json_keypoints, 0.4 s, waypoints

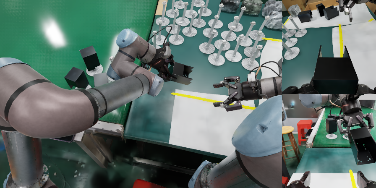R 443 -263 168, 15 85 -50, 98 -18 0, 87. L 578 -112 152, 4 -68 -73, -96 17 -21, 63. Camera 9 8 880, 53 4 -85, 2 -100 -4
{"right": {"points": [424.1, -365.0, 228.0, 389.9, -253.2, 168.0, 495.5, -272.6, 167.6]}, "left": {"points": [573.6, -30.0, 239.9, 538.2, -104.9, 143.6, 618.4, -118.7, 160.7]}}

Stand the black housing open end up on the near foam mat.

{"right": {"points": [424.2, -364.9, 228.0, 390.0, -253.0, 168.1, 495.6, -272.5, 167.7]}, "left": {"points": [487.2, -62.9, 202.2, 448.3, -161.1, 141.1, 491.3, -168.8, 141.8]}}
